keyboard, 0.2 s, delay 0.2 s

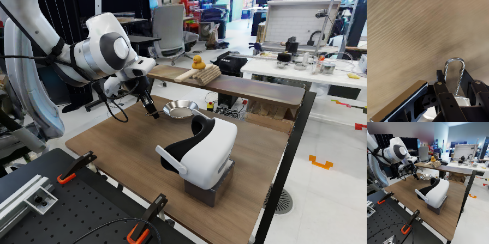R -120 363 616, 31 95 11, -35 0 94, 24. Camera 404, -2 55 84, 100 4 0

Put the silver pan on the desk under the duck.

> d9 w1 e6 x24
